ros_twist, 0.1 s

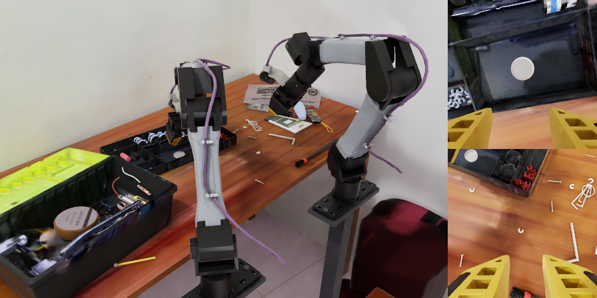R 281 -266 154, 55 17 -82, 31 -95 0, 26. L 431 -48 77, 33 -2 -94, -31 -95 -9, 49. Camera -482 670 733, 62 -60 -51, -69 -72 0

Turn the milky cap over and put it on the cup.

right_twist: {linear: {x: 0.000, y: 0.000, z: 0.000}, angular: {x: 0.00, y: 0.00, z: 0.00}}
right_gripper: {position: 0.027}
left_twist: {linear: {x: 0.057, y: -0.024, z: -0.021}, angular: {x: -0.14, y: -0.16, z: 0.44}}
left_gripper: {position: 0.050}
